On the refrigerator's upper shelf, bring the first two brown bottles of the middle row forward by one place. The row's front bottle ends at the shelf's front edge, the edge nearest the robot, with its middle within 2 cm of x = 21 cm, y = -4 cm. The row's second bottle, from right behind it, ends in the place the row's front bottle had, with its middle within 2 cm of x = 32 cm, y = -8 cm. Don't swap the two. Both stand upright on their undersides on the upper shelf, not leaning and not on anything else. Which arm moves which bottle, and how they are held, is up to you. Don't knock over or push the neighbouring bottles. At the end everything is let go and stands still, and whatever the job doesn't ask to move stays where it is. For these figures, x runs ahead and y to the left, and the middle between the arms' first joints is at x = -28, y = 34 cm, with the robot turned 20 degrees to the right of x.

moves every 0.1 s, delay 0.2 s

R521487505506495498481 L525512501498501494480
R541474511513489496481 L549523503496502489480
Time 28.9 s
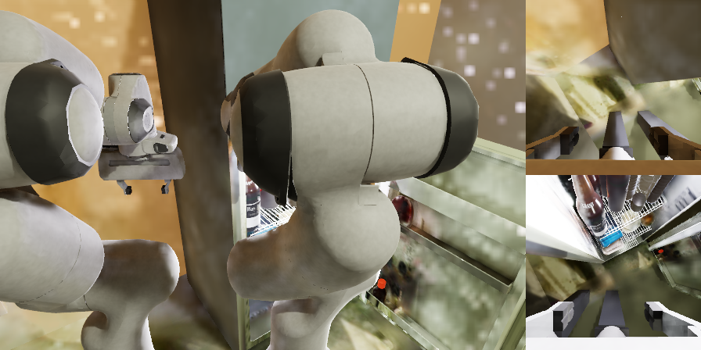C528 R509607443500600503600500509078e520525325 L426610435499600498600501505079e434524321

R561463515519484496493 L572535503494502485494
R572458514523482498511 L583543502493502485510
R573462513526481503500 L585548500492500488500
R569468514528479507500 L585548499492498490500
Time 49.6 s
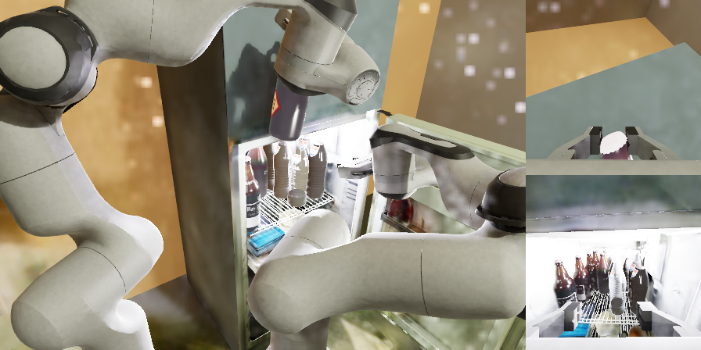C528 R564617491441532574578497563059e593575344 L524514465475473593581547536026e426520372

R482522546513499481500e514530551
R478521547515498480500e512532554
R472520547517497480500e509534556
R466518545519497480500e506534557
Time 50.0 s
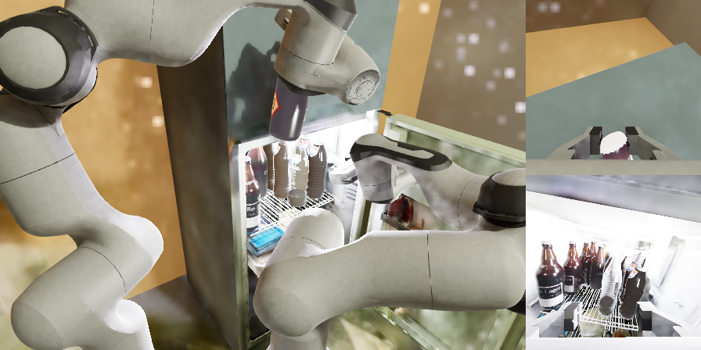C528 R559622500446534577574477563059e596581353 L524514465475473593581547536026e426520372

R459516541521496481500e502535558
R452514537522495483500e499534557
R447512531523494484500e495533556
R444510525524493486500e492532554
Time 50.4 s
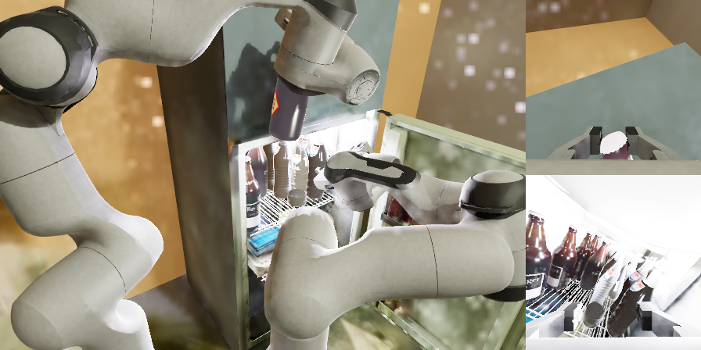C528 R546626510448529580564451559059e597589367 L524514465475473593581547536026e426520372

R443509519523493487500e490530550
R445509513521493490500e489527545
R449508508520493491500e488523540
R456506504519494491500e488520534
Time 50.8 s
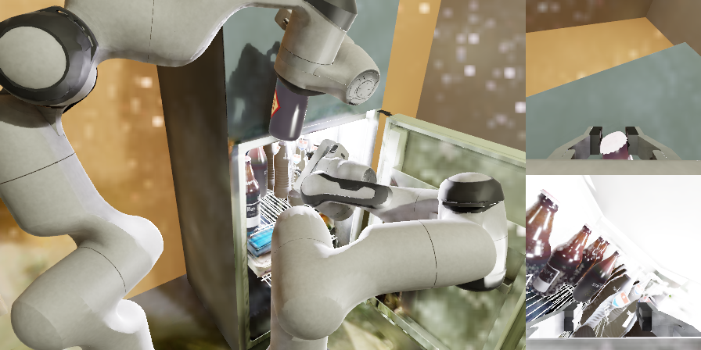C528 R526628514443517581551431551059e595598381 L523514465474473593581547536026e426520372

R467507503515496493500e490516528
R478505504511497495500e492512520
R489503505508499496500e494507514
R497503506506500496500
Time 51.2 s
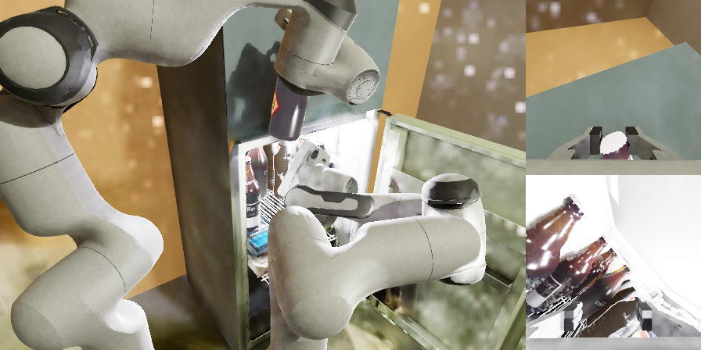C528 R515629514439510579546423545059e594602388 L523514465474473593581547536026e426520372

R501503506504501497500
R501503506504501497500
R500503506504501497500
R500503505504501497500
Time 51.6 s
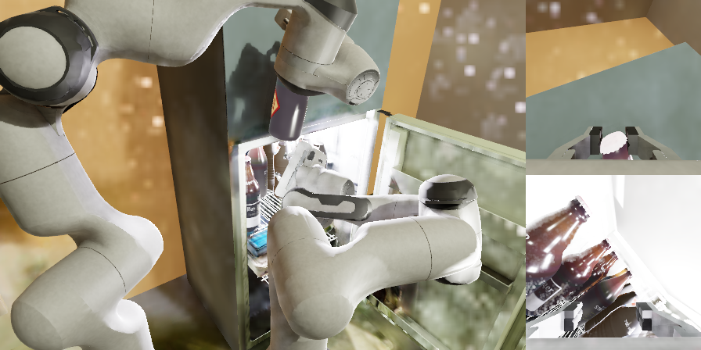C528 R515629514439509579545422544059e593603389 L523514465474473593581547536026e426520372

R499503505503500497500
R499502504502500498500
R500500503
hold
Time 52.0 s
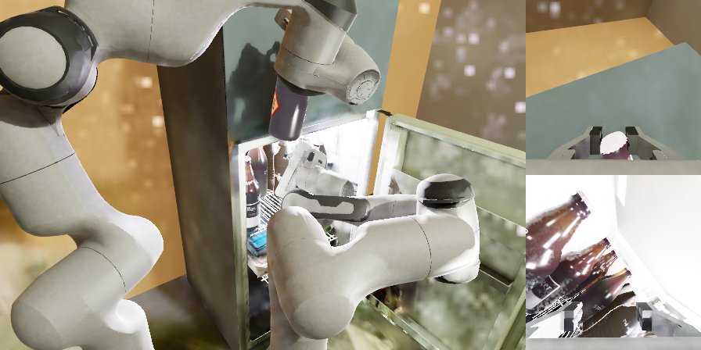C528 R515630515440508579543420542059e592603390 L523514465474473593581547536026e426520372

hold
hold
hold
R493497512500499498500
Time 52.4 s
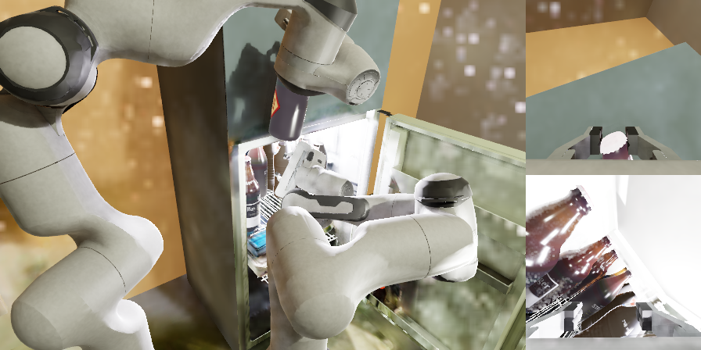C528 R515630516440508579543419541059e592603392 L523514465474473593581547536026e426520372

R485495524500498496500
R483495528500497495500
R478495537498497496500
R476495542497498497500
R481497538496499498500
R479495540494499501500
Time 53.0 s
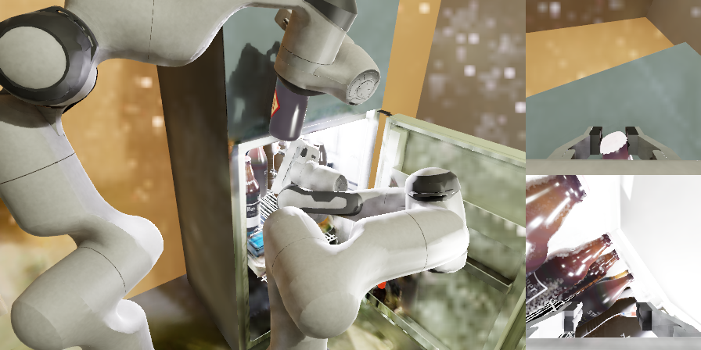C528 R508629525438510578538417541059e587603400 L523514465474473593581547536026e426520372

R477493541493500503500
R482493533493500504500
R482489534492501507500
R483487536490501509500
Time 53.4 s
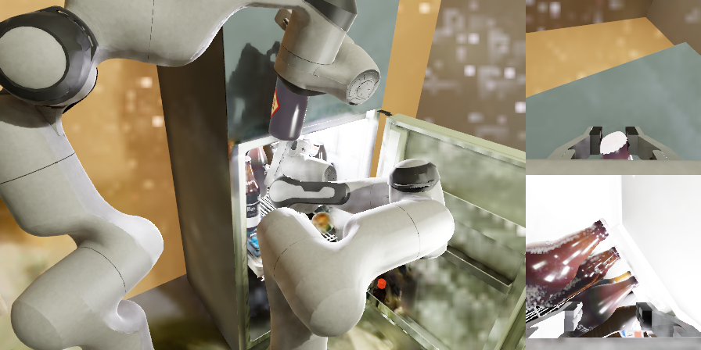C528 R502628533437512577537417542059e582603408 L523514465474473593581547536026e426520372

R486483537489502512500
R487480538489502514500
R487480535489502514500
R488483532490502513500
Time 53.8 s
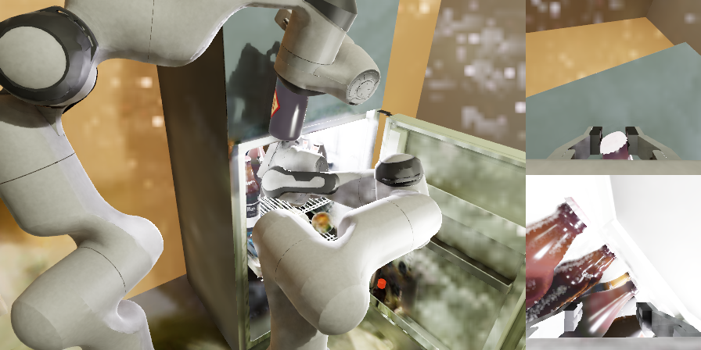C528 R498625542437512577543423547059e577603415 L523514465474473593581547536026e426520372

R491487524492502510500
R491489521492501510500
R492489518491501510500
R493489516491500509500
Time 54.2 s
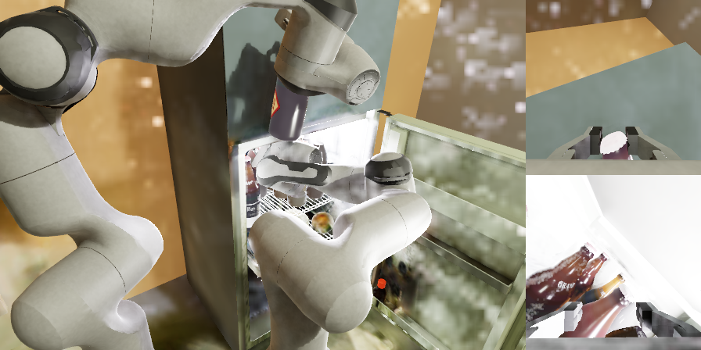C528 R495622549438511578550429550059e573604419 L523514465474473593581547536026e426520372

R494488515491500509500
R494488513490500509500
R494488512490500509500
R493487512489500510500
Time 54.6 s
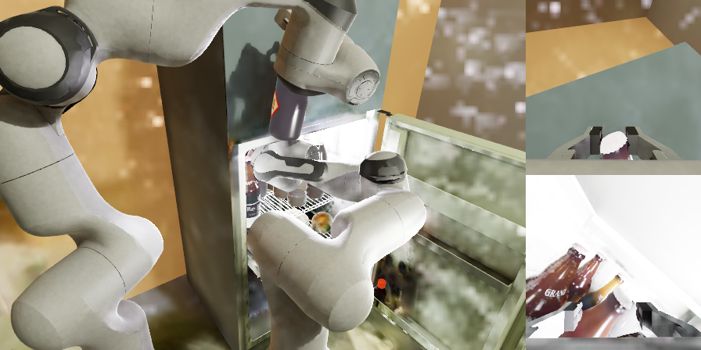C528 R493621553438512578554435553059e571604421 L523514465474473593581547536026e426520372

R492486513489500510500
R493487511490499508500
R495489508492499506500
R497491506494499504500
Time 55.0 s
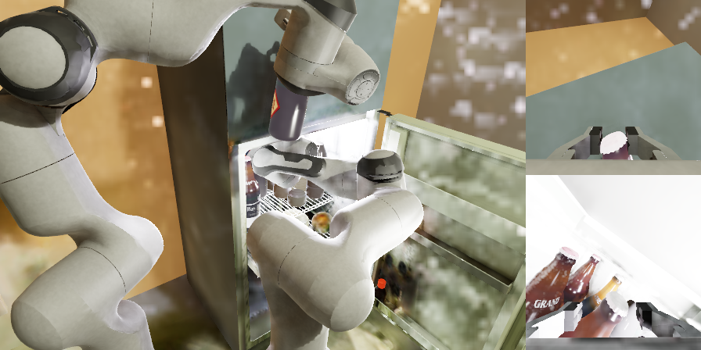C528 R492619555438512577559443557059e569604422 L523514465474473593581547536026e425520372

R498492504495499504500
R498493504495499504500
R498493504495499504500
R499493503496500503500
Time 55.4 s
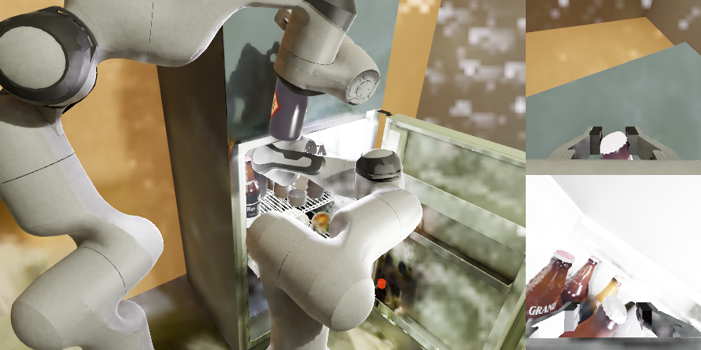C528 R492619556437513577560445558059e569603423 L523514465474473593581547536026e425520372

R499495502
R499497501
hold
hold
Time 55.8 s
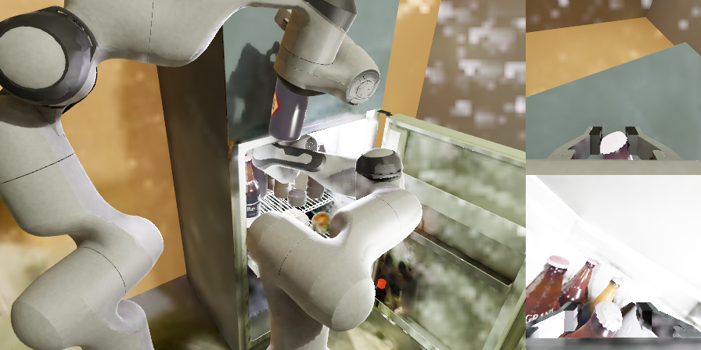C528 R492617556437513576562449560059e568603423 L523514465474473593581547536026e425520372

hold
hold
hold
hold
R500502499
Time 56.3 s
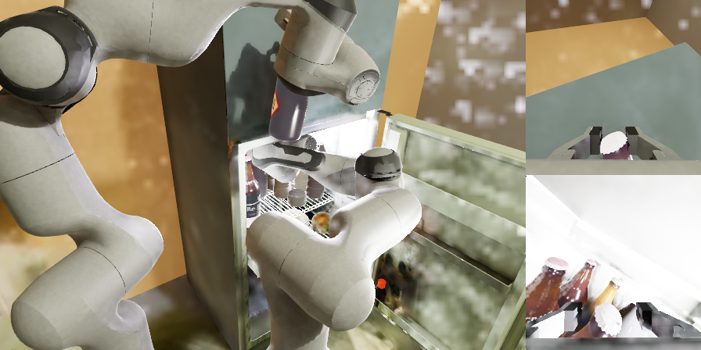C528 R491616557437513576561449560059e568602423 L523514465474473593581546536026e425520372

R500503499
R500502499
hold
hold
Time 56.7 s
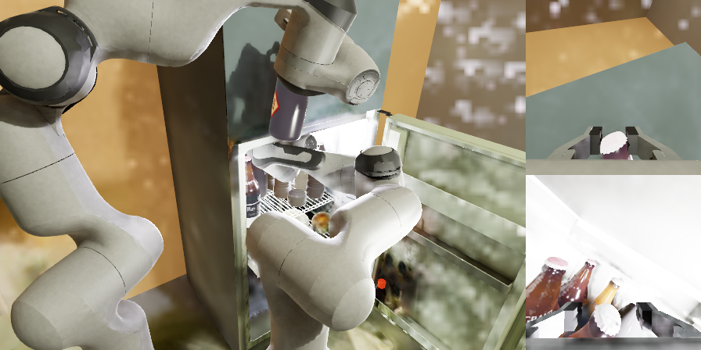C528 R492617557437514576561448560059e568602423 L523514465474473593581546536026e425520372

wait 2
R500500499501500500486
R500500499501500500486
R500500499501500500460
R500500499501500500462
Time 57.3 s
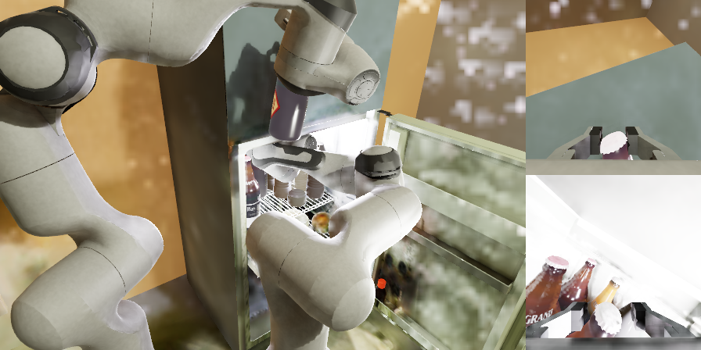C528 R492617557437514576561448560038e568602423 L523514465474473593581546536026e425520372

R500500499501500500470
R501500500501500500472
R502500500501500500472
R502500500501500500472
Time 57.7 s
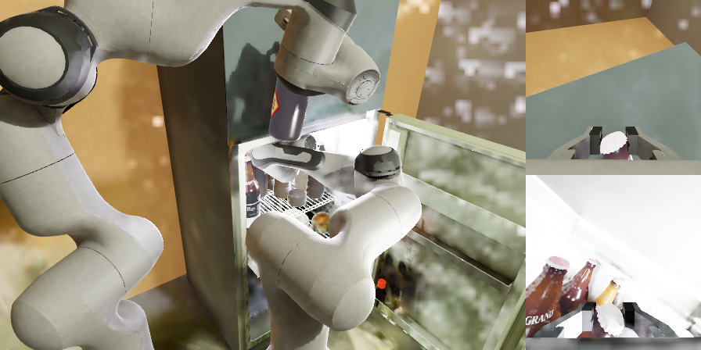C528 R491617556437514576561448560029e568602423 L523514465474473593581546536026e425520372

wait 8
R502495497499501504490
R502489495497501508490
R502489495497501508490
R501490494497501507490
R499490495498500506490
R499490495498500506490
R499490496498500506490
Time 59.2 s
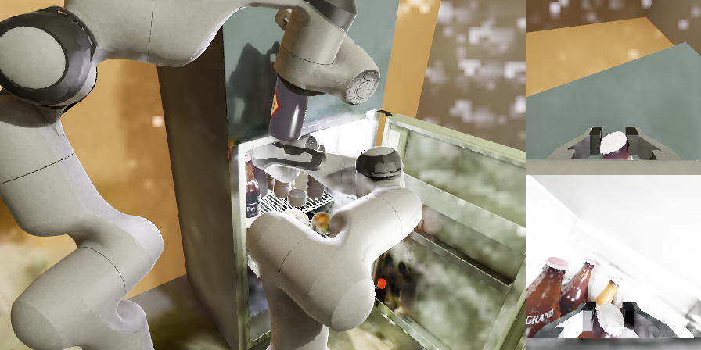C528 R492617556437513576562450560029e569602423 L523514465474473593581546536026e425520372

R499490496498500506490
R499491497498500505490
R499491498499500504490
R499492499
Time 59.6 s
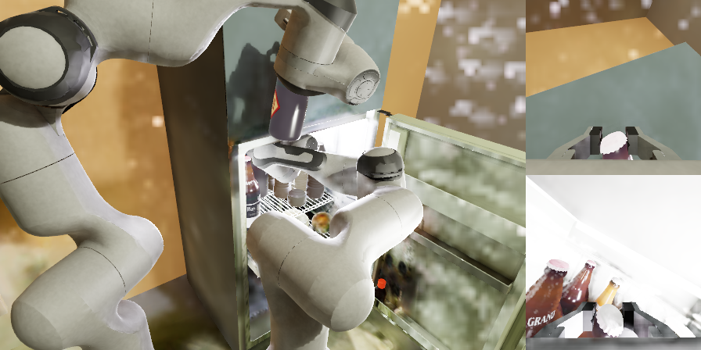C528 R492617555436513576563452561027e569602422 L523514465474473593581546536026e425520372

R499493500
R499493500
R499494500
R499494501
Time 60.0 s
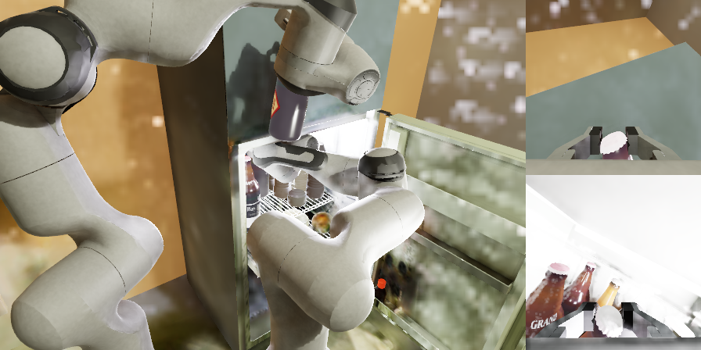C528 R492616555436512576565455562026e570603422 L523514465474473593581546536026e425520372

R499494501
R499495501
R499495501
R499494501
R499494501
R499495501
R499496500
R499497500
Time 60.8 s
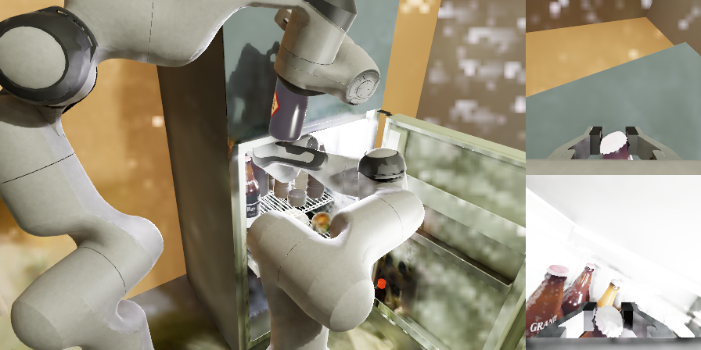C528 R492615555436512576565456561026e570603422 L523514465474473593581546536026e425520372

R499498500
hold
hold
hold
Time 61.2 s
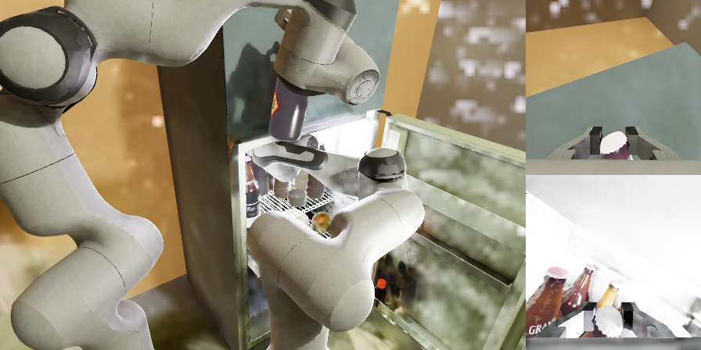C528 R492615555436511576565455561026e570603422 L523514465474473593581546536026e425520372

R503499496500501500490
R508499492499501501490
R511499485498501502490
R514500478498501503490
R514500471497501503490
R512501466497500502490
R511503464496500502490
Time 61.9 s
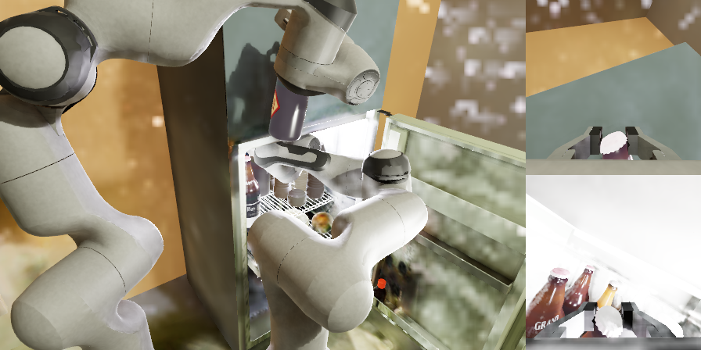C528 R495614552437509577567456560026e573602419 L523514465474473593581546536026e425520372

R512504464495500501490
R514504468495501500490
R516503471495502499490
R513502480496502499490
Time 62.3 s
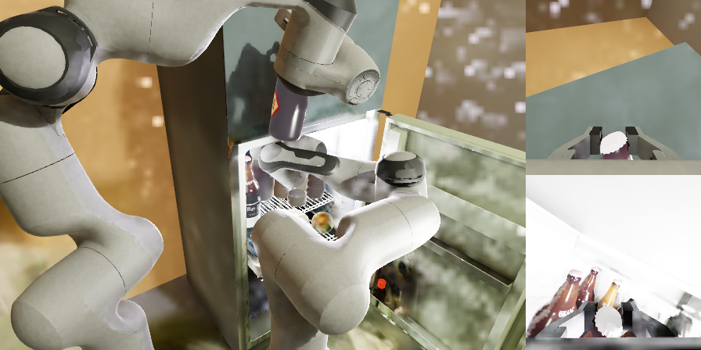C528 R498614543436509576567458561026e578600413 L523514465474473593581546536026e425520372

R514502483496502499490
R513502486497503499490
R511502489497503499490
R509503491497503499490
